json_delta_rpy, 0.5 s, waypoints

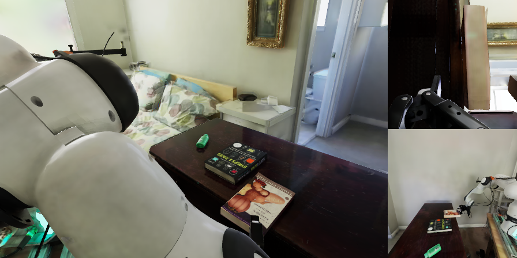R 509 -153 10, 42 91 -1, 2 0 100, 85. Camera 280 -536 520, 19 88 -43, 97 -24 -6

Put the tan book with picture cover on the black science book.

{"arm": {"position": {"x": 6.0, "y": -0.1, "z": 4.4}, "rotation": {"roll": 0.4, "pitch": -1.2, "yaw": -1.5}, "grip": 0.18}}
